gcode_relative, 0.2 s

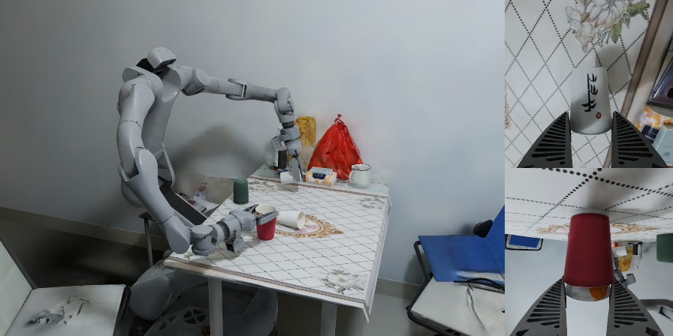R 473 -107 121, 34 94 -4, -94 34 -2, 82. L 481 377 87, 24 1 -97, -14 99 -2, 75. Camera 958 -1612 868, -32 88 -34, 94 34 0

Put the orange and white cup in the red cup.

T1 G91 G1 X-0.1 Y-0.4 Z-1.6 A0.1 B0.1 C0.2 S107.9
T2 G91 G1 X0.0 Y0.0 Z0.0 A0.0 B0.0 C0.0 S70.7
